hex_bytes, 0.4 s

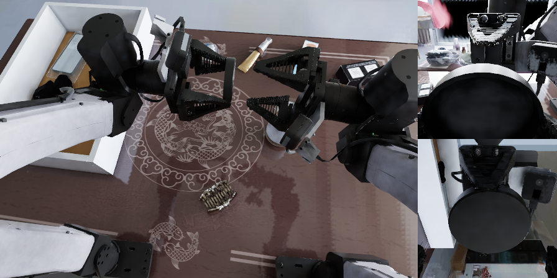R 68 318 234, -97 0 26, 0 -100 2, 94. L 15 318 244, 99 0 -13, -13 -1 -99, 78. Camera 571, -4 91 41, 100 4 0

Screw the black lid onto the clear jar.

7FE85E8DD7FF8AD7EB000800800800800800800604
